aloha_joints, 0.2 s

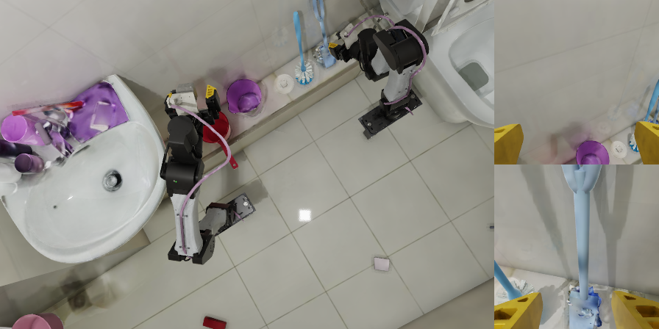R joints -8 103 9 63 -18 -9, 326 -345 265, 85 19 -49, 21 -98 -3, 48. L joints -39 73 103 -52 -10 -4, 285 158 721, 83 -44 -35, -47 -88 0, 77. Camera -105 62 1665, 16 8 -98, -53 -83 -16
[-0.675, 1.272, 1.806, -0.900, -0.176, -0.065, 0.81, -0.146, 1.806, 0.163, 1.104, -0.319, -0.155, 0.51]

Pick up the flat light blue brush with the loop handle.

[-0.677, 1.255, 1.813, -0.892, -0.179, -0.063, 0.81, -0.143, 1.826, 0.172, 1.134, -0.316, -0.150, 0.51]
